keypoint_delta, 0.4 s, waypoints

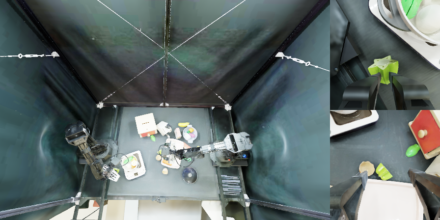R 9 1118 200, -68 71 20, 10 -18 98, 62. L -349 1212 65, 12 98 17, 86 -2 -51, 12. Camera 1261, 2 90 43, 100 -2 0

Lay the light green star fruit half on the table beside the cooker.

R500500500500500500500500500 L498506505494500509502499503
